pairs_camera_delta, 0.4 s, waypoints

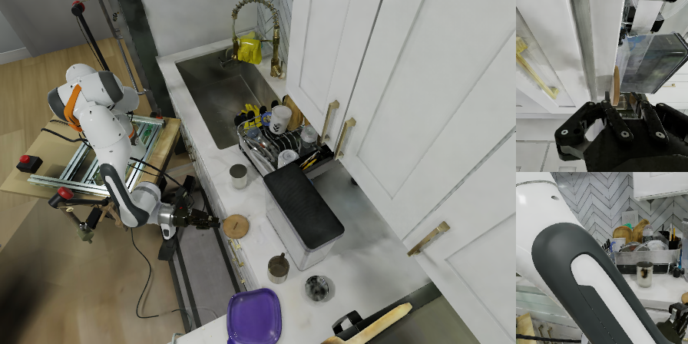R -157 193 1180, 99 13 -9, 0 -56 -83, 37. Camera 1092, -1 -56 -83

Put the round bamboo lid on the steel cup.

position x=+24 y=+6 z=-3 rotation rx=-0.2 ry=-0.3 rz=-0.2 grip=-1
